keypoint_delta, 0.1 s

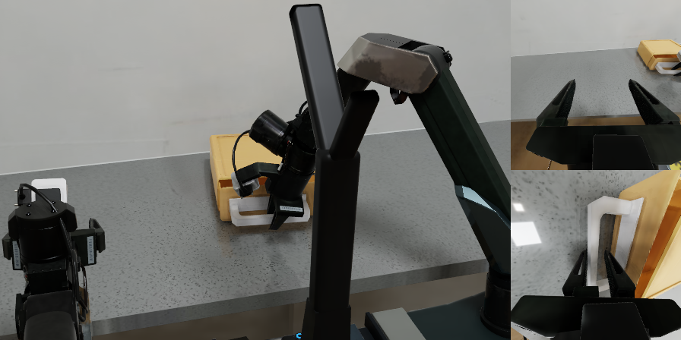R 33 662 1120, -29 92 28, -15 -33 93, 28. L -279 511 836, -23 12 97, 97 6 22, 89. Camera 695, 0 45 89, 100 0 0

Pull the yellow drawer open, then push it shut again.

R496500529497501500498496508
